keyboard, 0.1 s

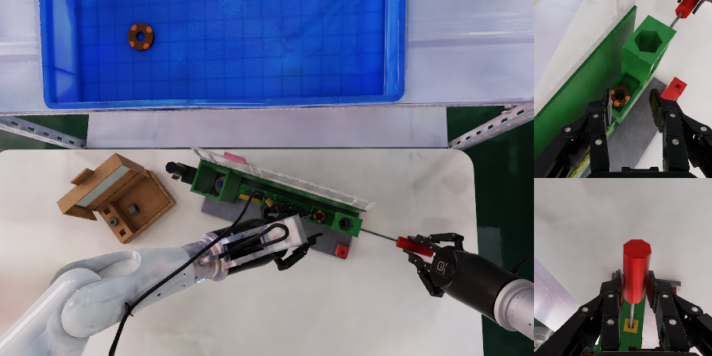R 209 777 -59, -34 90 28, -30 18 -94, 22. L 11 729 -16, 66 72 21, 32 -2 -95, 37. Camera 870, -11 99 11, 99 11 0

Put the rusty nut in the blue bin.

R> x22 L> f2
